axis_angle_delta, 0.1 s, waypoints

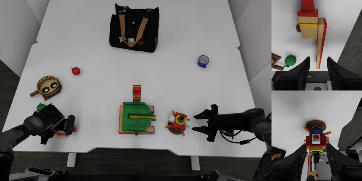R 224 -252 106, 17 62 -77, -96 26 0, 45. L 192 368 67, 2 44 -90, -100 5 0, 38. Camera -3 -9 848, 44 1 -90, 3 -100 0

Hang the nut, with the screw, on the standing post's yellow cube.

right position: 0.0 0.0 0.0; rotation: -0.75 -0.66 -0.03 0.9; gripper: 4.5
left position: -0.2 1.2 -0.3; rotation: 0.94 0.00 -0.34 3.2; gripper: 3.8
